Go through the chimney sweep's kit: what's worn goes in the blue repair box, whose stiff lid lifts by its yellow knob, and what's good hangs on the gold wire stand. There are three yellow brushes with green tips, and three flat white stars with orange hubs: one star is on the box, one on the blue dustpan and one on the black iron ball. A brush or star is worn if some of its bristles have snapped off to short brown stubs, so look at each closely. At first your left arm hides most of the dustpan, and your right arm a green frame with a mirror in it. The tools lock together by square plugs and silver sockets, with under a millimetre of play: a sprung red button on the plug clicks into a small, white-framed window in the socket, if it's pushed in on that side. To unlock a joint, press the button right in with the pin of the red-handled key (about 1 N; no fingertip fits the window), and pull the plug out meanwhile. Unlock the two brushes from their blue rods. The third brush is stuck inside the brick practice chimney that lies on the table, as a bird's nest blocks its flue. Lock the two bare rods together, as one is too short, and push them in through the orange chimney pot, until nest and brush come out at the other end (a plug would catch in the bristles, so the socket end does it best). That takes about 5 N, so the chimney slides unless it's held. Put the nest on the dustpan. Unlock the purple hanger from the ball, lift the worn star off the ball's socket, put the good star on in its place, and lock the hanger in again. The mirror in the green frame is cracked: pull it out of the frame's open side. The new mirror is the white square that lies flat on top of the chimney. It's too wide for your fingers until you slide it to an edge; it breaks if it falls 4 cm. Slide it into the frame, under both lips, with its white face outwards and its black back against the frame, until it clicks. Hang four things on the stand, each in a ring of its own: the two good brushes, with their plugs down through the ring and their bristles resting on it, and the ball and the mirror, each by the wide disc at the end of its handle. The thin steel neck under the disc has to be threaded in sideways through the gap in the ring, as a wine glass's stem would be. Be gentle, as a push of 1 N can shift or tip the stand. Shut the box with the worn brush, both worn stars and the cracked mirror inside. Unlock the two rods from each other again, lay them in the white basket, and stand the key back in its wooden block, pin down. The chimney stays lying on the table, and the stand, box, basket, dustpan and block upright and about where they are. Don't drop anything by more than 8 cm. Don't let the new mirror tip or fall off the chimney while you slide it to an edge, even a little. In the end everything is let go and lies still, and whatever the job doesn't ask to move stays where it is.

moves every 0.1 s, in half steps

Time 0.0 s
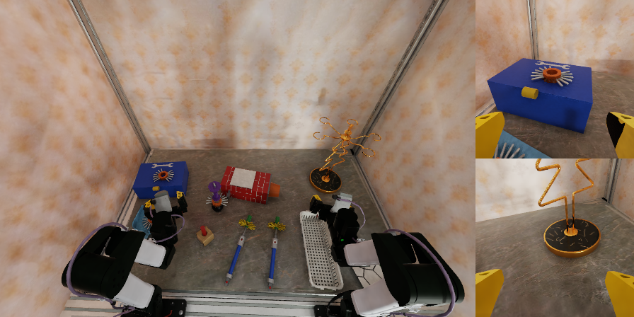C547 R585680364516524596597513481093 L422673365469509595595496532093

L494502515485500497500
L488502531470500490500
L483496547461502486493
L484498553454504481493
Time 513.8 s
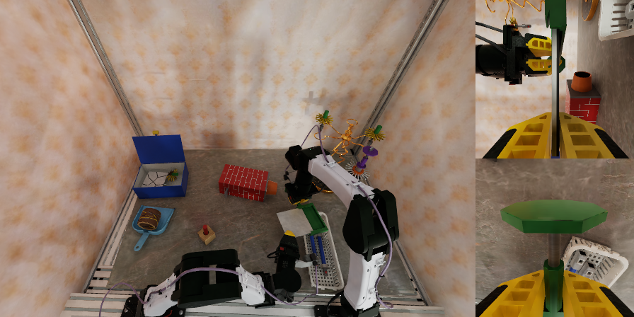C547 R551676358500600497597500526014 L538674329525501597499600499005

hold
R507502500
R509502501
R510502503
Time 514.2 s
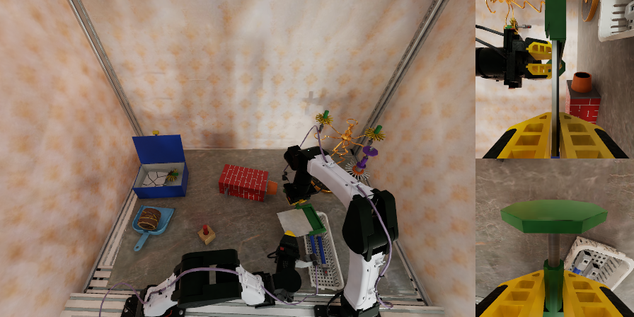C547 R550676357499600497597502526014 L539674329525501597499600499005

R509502501
R507502500
R507502500
R506502502
R506502502
R504500501
R504500501
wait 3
R485500497
R469500492
R454500489
R443500486
R448500487
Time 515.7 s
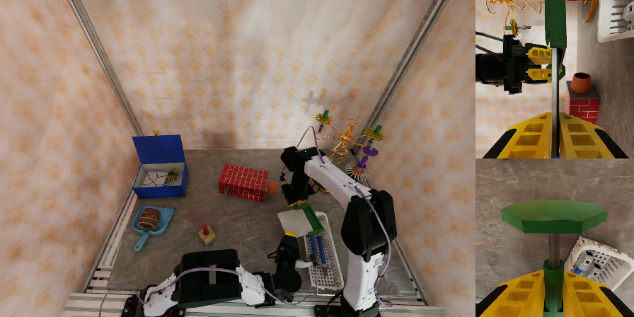C547 R547676357501600497596500528014 L539674329525501597499600499005

R449500488498506506490 L507496498498504499496
R453500490496508509490 L514496495500508497496
R457500491495508511490 L514496495500508497496
R454500491496508512490 L516494495500510497496
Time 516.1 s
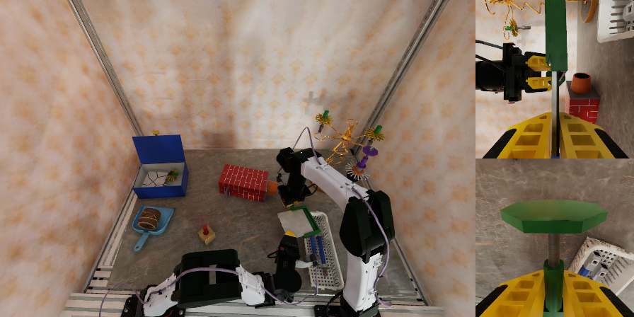C547 R545676356500600497596500527014 L539674328526502597499600499005

R451498492495508514490 L519494494500512497496
R451498492495506514490 L522492494500514497496
R449498492497506515490 L525492493500516497496
R446498493495506516490 L528492493500516497496
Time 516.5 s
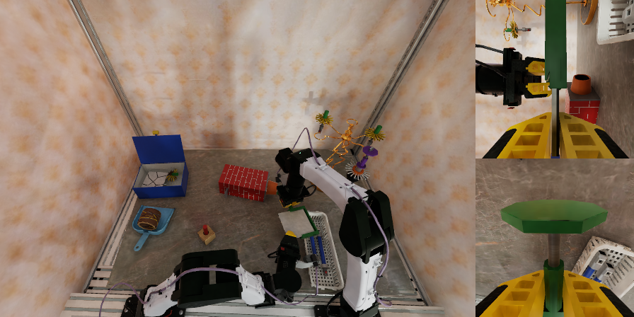C547 R543676355499600497597502525014 L539674328527502596499600499005

R443498493495506516490 L530492490500518497496
R445498494495504516490 L530490490500518497496
R445498494495504516490 L529490491500518497496
R446498496495504516490 L528490493500516497496
R446498496495504516490 L528490493500516497496
R446498496495504516490 L529490491500518497496
R446498496495504516490 L529490491500516497496
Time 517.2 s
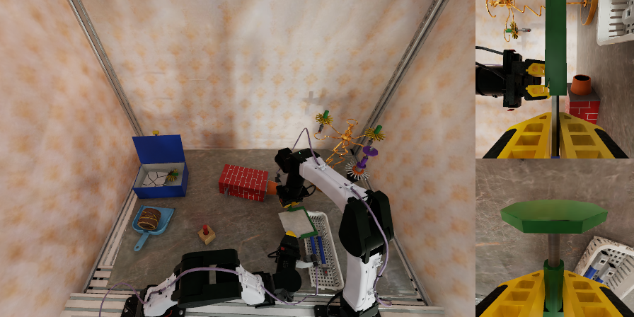C547 R542676355498600497597502524014 L539674329527502596499600499005

R448498494497504515490 L529492491500516497496
R448498494495502516490 L529490491500518497496
R449498492495502516490 L529490491500518497496
R455498494496502512490 L522492494500512497496
R462498495497500510490 L515494496500510497496
R468498496497500508490 L511494498500506497496
R475500497499498504490 L506496499500504497496
R480500497499498502490 L502496501500502497496
R486500499498498499490 L495496504500498500496
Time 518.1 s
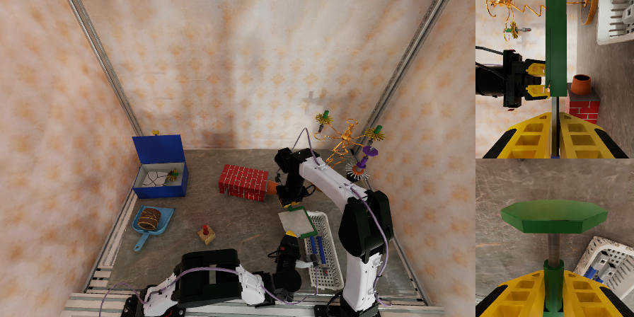C547 R542676355499600497597502524014 L539674329527502596499600499005

R487500498 L496498502
R486500499 L497498500500498500526
R486500499 L497498500500498500526
R488500499 L494498501500498500519
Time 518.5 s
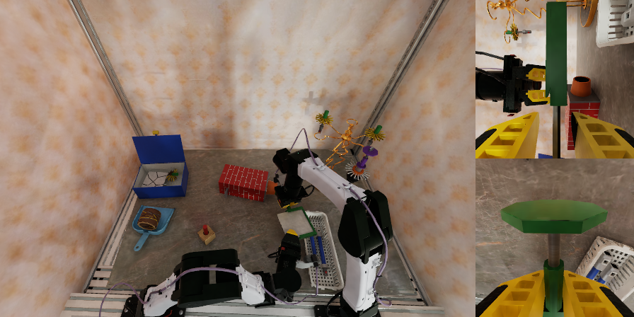C547 R541676354498600497597503526014 L540674328529502596499600499029

R495500504 L492498501
R501500506 L490498503
R502500504 L490498503
L490498503
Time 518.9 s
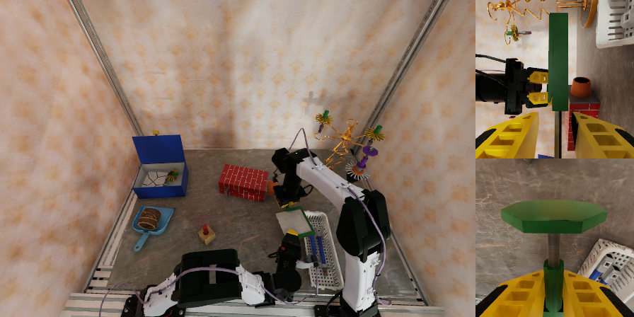C547 R540677355498600497597503526014 L540674328529502596499600499030

R504498498 L492498501
R505498496 L492498501
R505500496 L492498501
R505500496 L492498501
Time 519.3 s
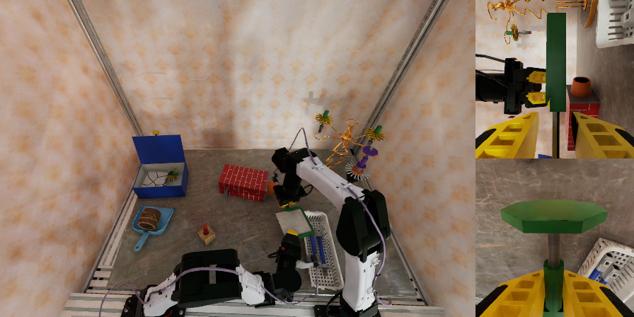C547 R540676355498600496597503525014 L540674328529502596499600499030

R504500498 L494498501
L494498501
L496498502
L497498500
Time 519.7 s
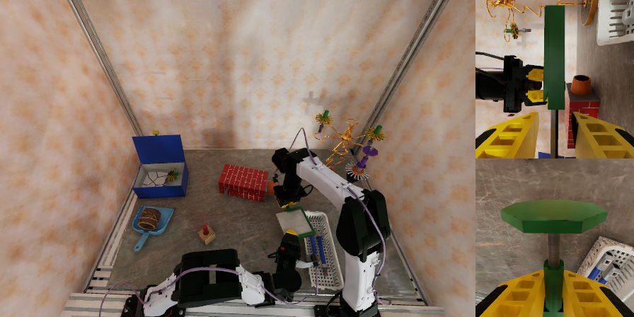C547 R540676355498600496597503525014 L540674329527502596499600499030

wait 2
R521498508503500500490 L479498477
R543494516506502499490 L457498457
R561492522507502498490 L440498439
R553492519507500498490 L461494449
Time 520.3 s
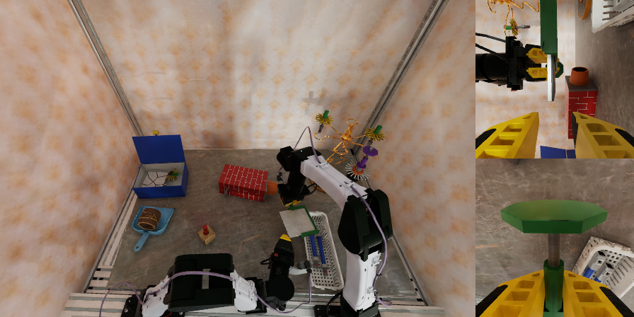C547 R545676357498600496598503522014 L533674322528502596496600499030

R535486516516502495490 L454480469500498493500
R519480514526504492490 L441470486500498493500
R514476518533508489490 L423464491
R513464527541514491490 L420456494
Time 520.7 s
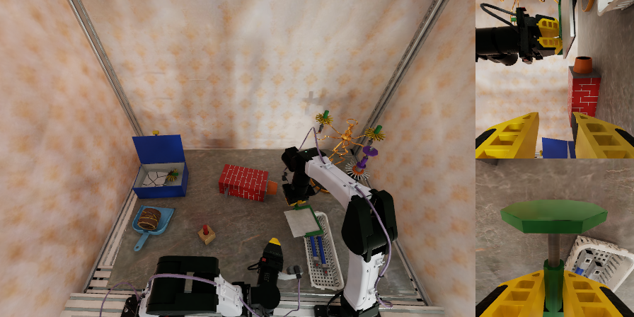C547 R549677357502600499598498519014 L522669319527502596498600499030

R508456536546516491490 L424458496
R509456539547518490490 L425462497
R507464535540514492490 L451478496
R510464534540514492490 L454488516497496498500
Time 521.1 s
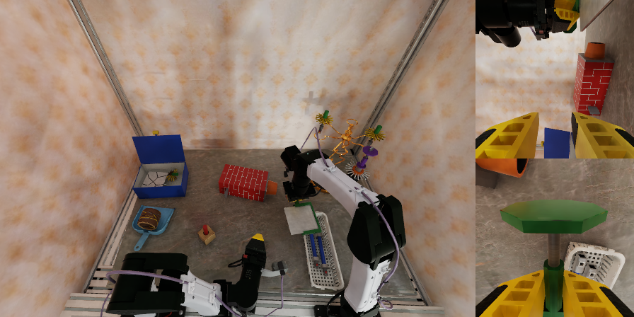C547 R550673360507599512599491511014 L511661319527500596504600499030

R510462537543516492490 L451498533493494492500
R511456540547518490490 L439502547491492489500
R509452541550520489490 L438502558489492485506
R510450544551520491490 L445506559489494482506
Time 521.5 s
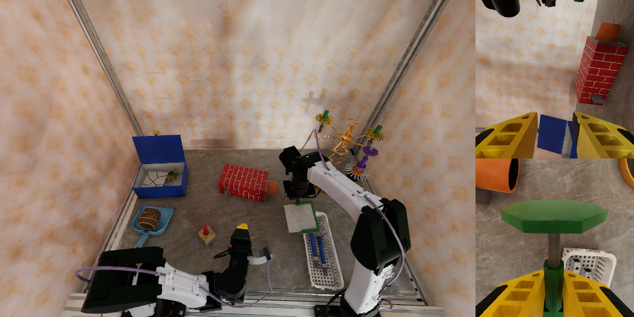C547 R551671361514597522599485503014 L499657327518500598515599497033

R513448544551520491490 L452510559487500481500
R511454540546516491490 L473518540488504489500
R511452540548518493490 L475518541488506489500
R512450541549518491490 L473520544487506488500
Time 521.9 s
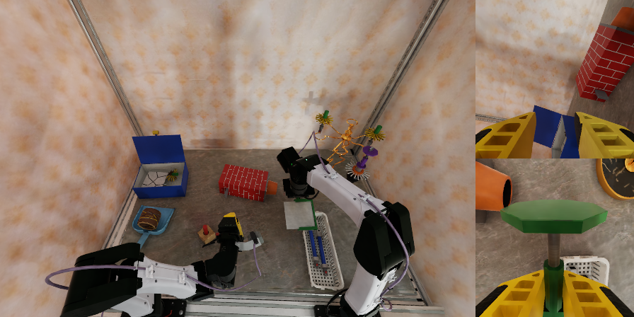C547 R552669364521593532598480494014 L490656335513502599527596495035

R513446544551520491490 L456518557486502485500
R511446540546516494490 L472516542487504488500
R511444540549516494490 L478518541487506488506
R512442541550518492490 L474522546485506487506
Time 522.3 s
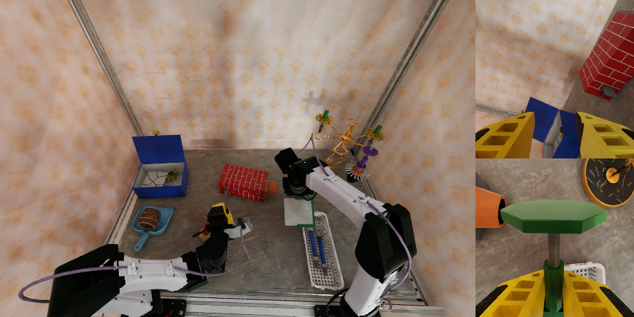C547 R553668366527588540596477486014 L481654343508503600538592494039

R512438541554520490490 L458518558483502483500
R511440540549516494490 L474518543485504487500
R512438538551518495490 L479518539483508485500
R513434539552520493490 L477520545483508483500
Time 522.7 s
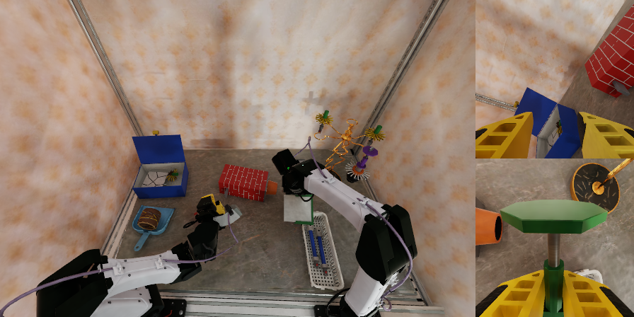C547 R554666369534581547594474477014 L472653351504507600548588492040

R515432541556520491490 L462512559484504478500
R511436535552516493490 L479506546486506482500
R514436535552518493490 L486502547485508479506
R513430537555520493490 L486492554486508475506
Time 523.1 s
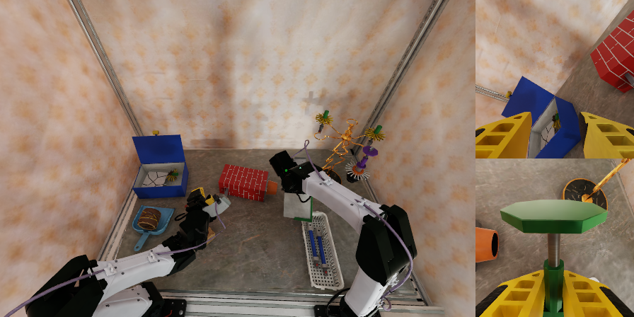C547 R555664371540574554591473469014 L463655358500512599556582490044

R513424539558522492490 L470486565487502471500
R512430534552518493490 L482490549490504476500
R514432532552520493490 L485494548489506475500
R516434532553522492490 L480496555487506473500
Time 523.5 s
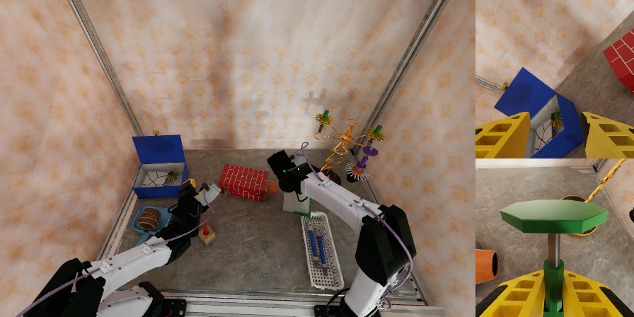C547 R555660374546565560588474460014 L455653366497516599566575490046

R515432533556524491490 L465490568487502471500
R512440528550520492490 L483494554488504476500
R513442529550520492490 L487508555485508477506
R513446529551522491490 L482514559482506474506
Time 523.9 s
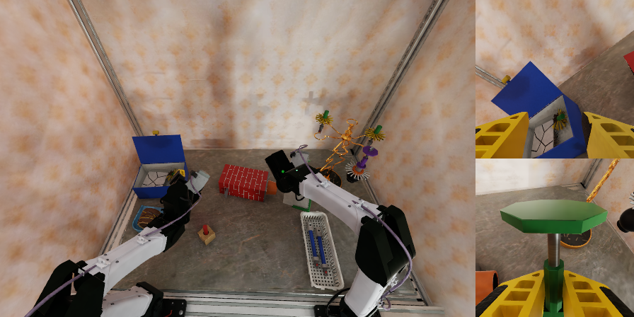C547 R556655377552555565584477452014 L447649374495518598575566492050

R515444531553524489490 L463510572481502471500
R513450527546520491490 L478508558485504477500
R511454525546522491490 L482510556486506475500
R511454525549522491490 L478514561483506473500
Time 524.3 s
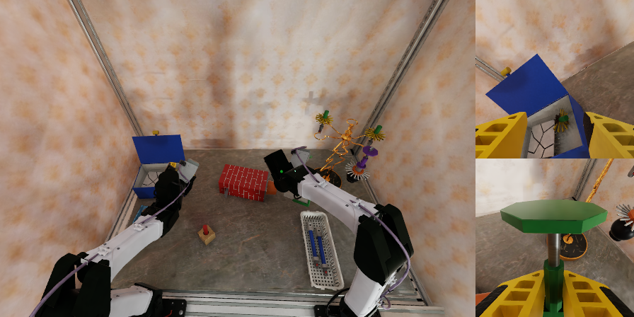C547 R557652380558545568580480444014 L439648381493523597582556493051

R513452527553526489490 L461508573482502470500
R510456520546522491490 L474508560486502475500
R511454518547522490490 L479512556484504474506
R513452517549524491490 L476516560483504473506
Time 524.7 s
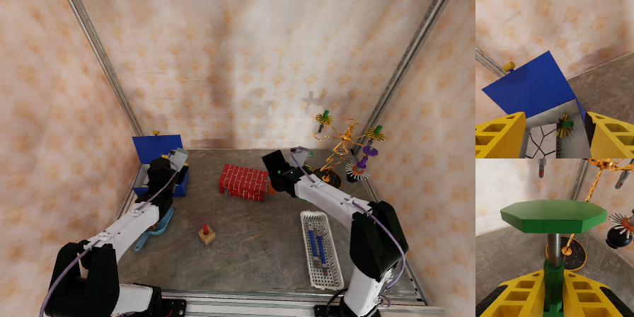C547 R558650383564534569576484437014 L431646390491527596589546495055

R514450518551526488490 L459512574481500469500
R512454514544522490490 L468514558484502474500
R522456514539520491490 L472518556483502473500
R532454514538520493490 L472522559482504470500
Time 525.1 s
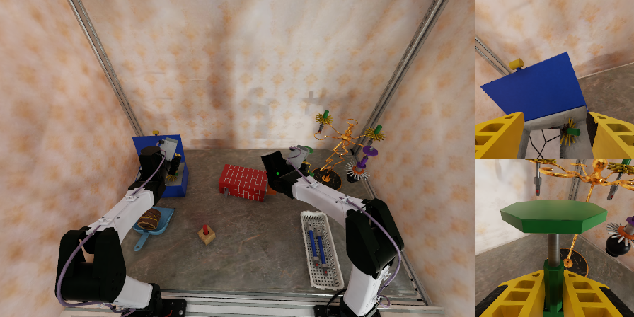C547 R559647386569523569572489432014 L423643398490531594593536498057

R540454517536520494490 L457518573482500467500
R538460513532520496490 L469520556483502473500
R549464514528518498490 L470524555481502471506
R559470514524516498490 L469524559481502469506
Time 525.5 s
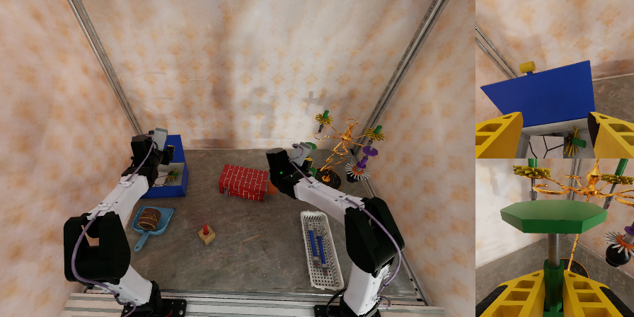C547 R563645389571517568570492429014 L415641406490536593597524501061

R568474515521514498490 L458522568482500467500
R558472512522510501490 L466530554483500473500
R533470509522506504490 L474536546483502473500
R509470504521502505490 L484536543483504475500
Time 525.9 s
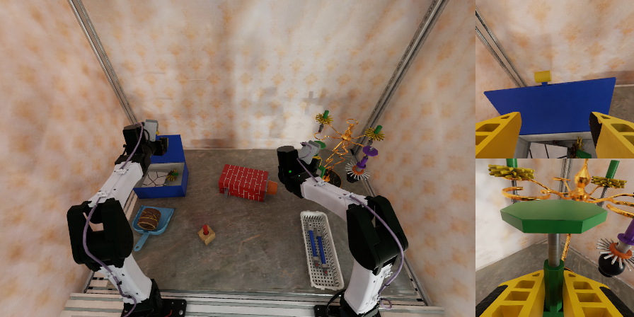C547 R571646391575515565566490426014 L408639413491540591599514504062

R502472501521502505490 L483532544485502477500
R503472500521502505490 L483532537485502479500
R503472500521502505490 L488536531484504481500
R503472500521502505490 L492536529486504482500
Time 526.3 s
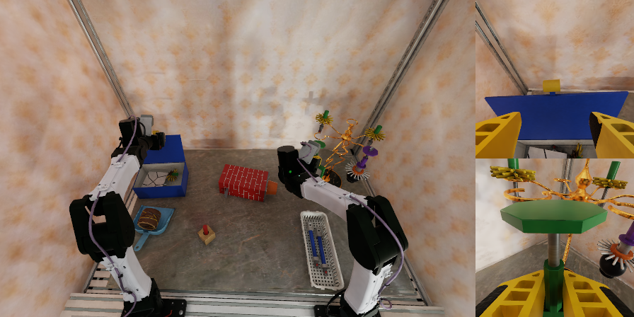C547 R571645391575514565567490426014 L404638417491543590600507506062

R501474498519502504490 L492538529487504483500
R501472498518502506490 L493538527488504486500
R501472498518504506490 L493538527488506486500
R504472498517504507490 L493536527489504487500
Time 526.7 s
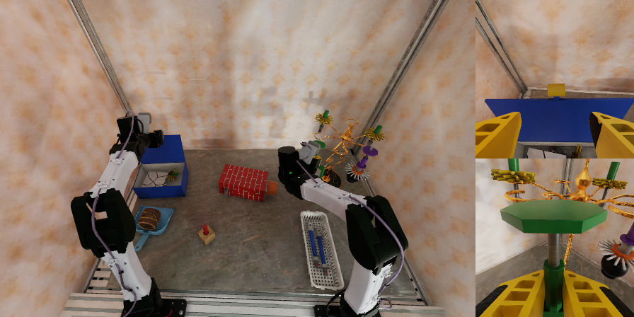C547 R571645391574513566567493426014 L402638419492545589600504507062

R504474498514504505490 L495534524489506487500
R504480495510504503490 L500536520491506489500
R502482497508502503490 L503536517491506491500
R502486497 L503538517491506491500
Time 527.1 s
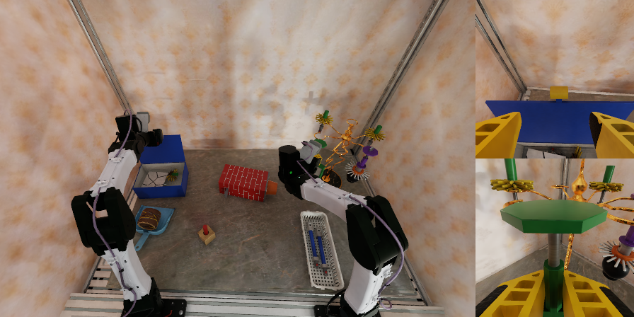C547 R571643391575511565566497425014 L402638420492545589600502508062

R502490497 L503538517493506492500
R501494498 L503536517493506492500
L502534514492506494500
L501520508495504496500
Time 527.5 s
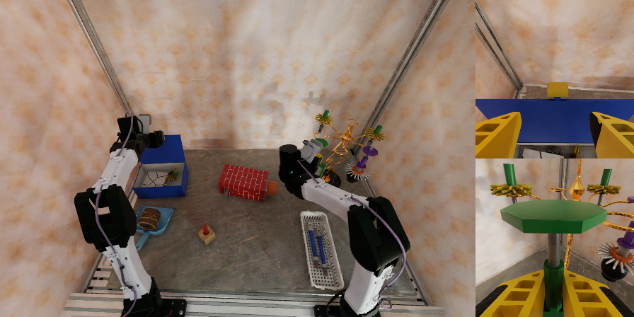C547 R571642391575510565566498425014 L402643422495549587600500506062

L502504504
L502494501
L500494500
L500494500
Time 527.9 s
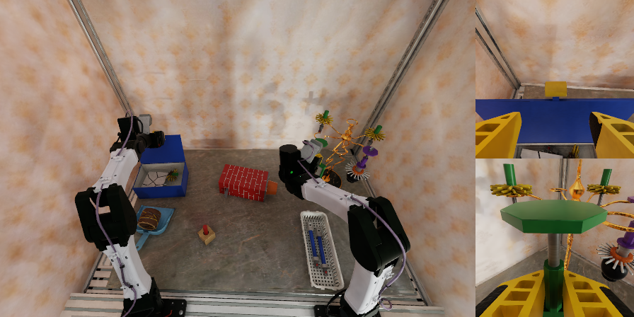C547 R571642391575510565566498425014 L402643422497549587600499505062

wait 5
R517502507
R534502515
R545502520
R548502523
R536502522
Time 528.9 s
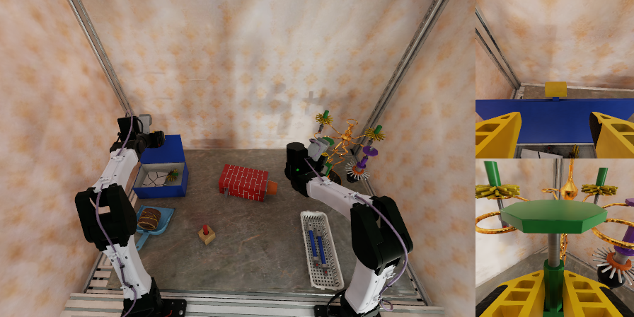C547 R578642393577511563564498423014 L402643422497549587600499505062

R517502517500494500490
R510504517500492500490
R510506517500494500490
R515504516503494500490
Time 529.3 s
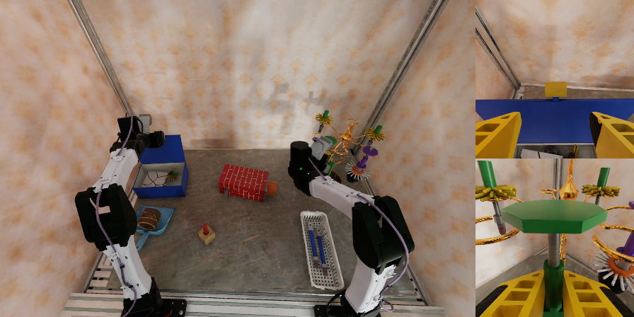C547 R581642394576511564564498423014 L402643422497549587600499505062

R518506516
R517506517
R515508516
R509508514
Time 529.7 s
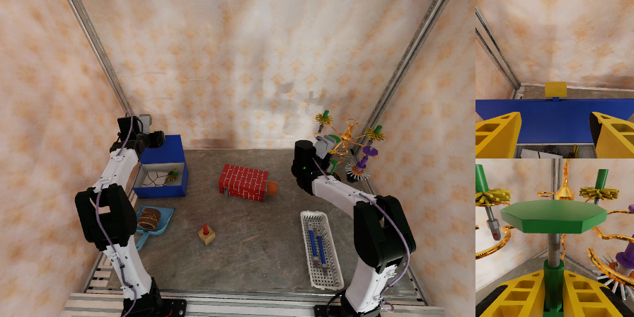C547 R584641395577511563564499423014 L402643422497549587600499505062

R505510514498494499490
R501512513498494499490
R499510512
R500510510
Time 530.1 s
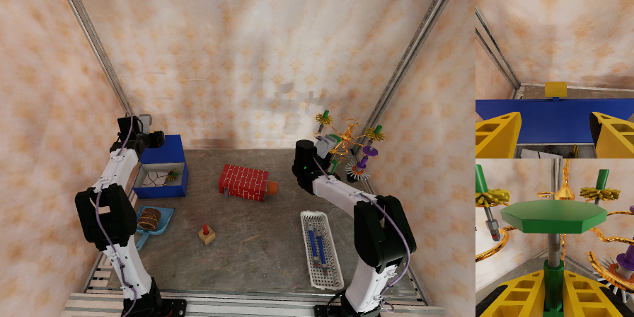C547 R584641395576511564564499423014 L402643422497549587600499505062

R500510510
R500510510
R500510507
R498510506
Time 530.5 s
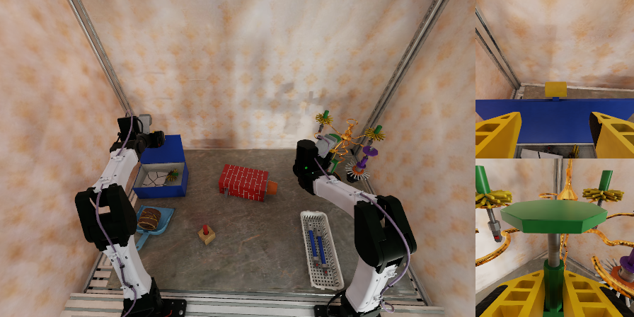C547 R584641396575510565566499425014 L402643422497549587600499505062

R498512503
R499512502
R499512502
R500510503
